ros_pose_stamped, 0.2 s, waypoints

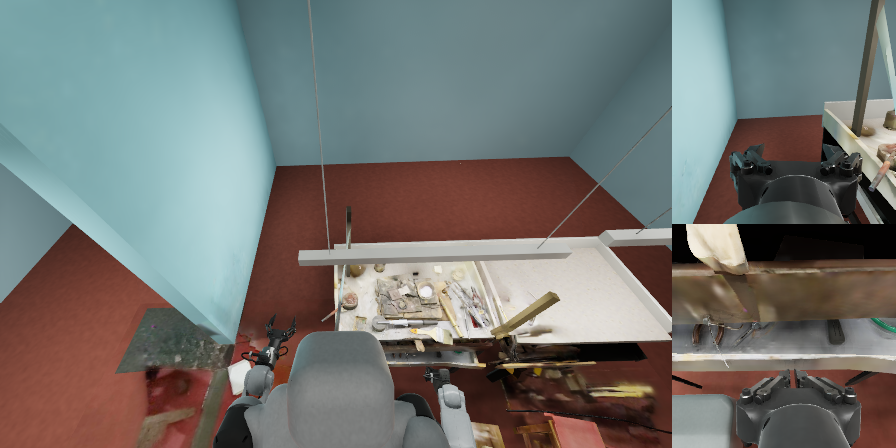R 271 -474 -186, 54 -1 -84, -1 -100 0, 9. L 419 216 165, 95 -15 -26, -16 -99 1, 89. Camera -40 -42 1300, 66 1 -75, -1 -100 -3
right_pose: {position: {x: 0.2707, y: -0.4739, z: -0.1863}, orientation: {x: 0.959, y: -0.003, z: 0.282, w: 0.003}}
right_gripper: {position: 0.0094}
left_pose: {position: {x: 0.4187, y: 0.2159, z: 0.1655}, orientation: {x: 0.791, y: -0.060, z: 0.606, w: 0.050}}
left_gripper: {position: 0.0894}

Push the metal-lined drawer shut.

right_pose: {position: {x: 0.2960, y: -0.4729, z: -0.1775}, orientation: {x: 0.955, y: 0.001, z: 0.296, w: 0.003}}
right_gripper: {position: 0.0095}
